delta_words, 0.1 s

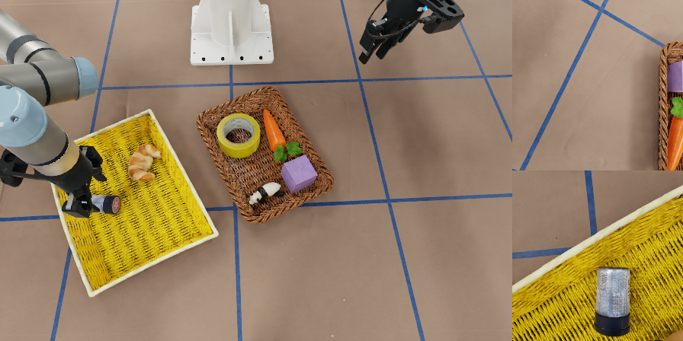R -333 691 263, 0 100 0, 3 0 100, 70. L 281 564 559, -21 97 -11, -84 -24 -49, 56. Camera 803, 2 90 43, 100 -3 0

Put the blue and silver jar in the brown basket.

R left 4 up 1 away 1 tipaway 0 open 1 L right 0 close 1
